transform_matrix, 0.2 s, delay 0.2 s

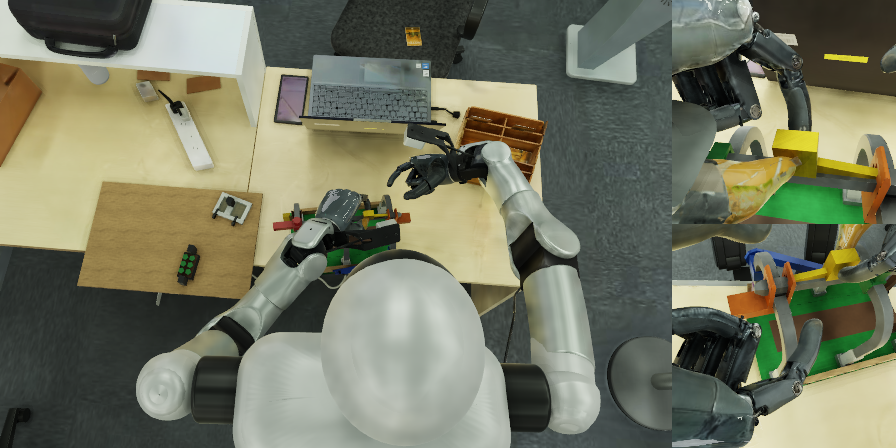R 444 -84 233, -68 71 -21, 67 47 -58, 56, tips 24 99 131, 18 161 138, 2 107 74, -19 110 78, -39 109 74. L 398 -16 185, 10 -45 -89, -99 2 -12, 14, tips 56 -117 111, 56 -138 127, 28 -105 67, 7 -114 72, -12 -119 68. Camera -21 46 1323, 33 1 -94, 3 -100 0
right matrix: 0.308 0.669 -0.676 0.444 0.531 0.469 0.706 -0.084 0.789 -0.576 -0.211 0.233; gripper: 0.056; thumb: 0.024 0.099 0.131; index: 0.018 0.161 0.138; middle: 0.002 0.107 0.074; ring: -0.019 0.110 0.078; little: -0.039 0.109 0.074
left matrix: -0.065 -0.993 0.096 0.398 -0.894 0.015 -0.449 -0.016 0.444 -0.115 -0.889 0.185; gripper: 0.014; thumb: 0.056 -0.117 0.111; index: 0.056 -0.138 0.127; middle: 0.028 -0.105 0.067; ring: 0.007 -0.114 0.072; little: -0.012 -0.119 0.068

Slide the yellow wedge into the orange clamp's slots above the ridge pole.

right matrix: 0.309 0.670 -0.675 0.444 0.531 0.467 0.707 -0.084 0.789 -0.576 -0.212 0.233; gripper: 0.060; thumb: 0.024 0.100 0.130; index: 0.018 0.160 0.138
left matrix: -0.064 -0.993 0.096 0.400 -0.895 0.014 -0.445 -0.022 0.441 -0.114 -0.890 0.185; gripper: 0.000
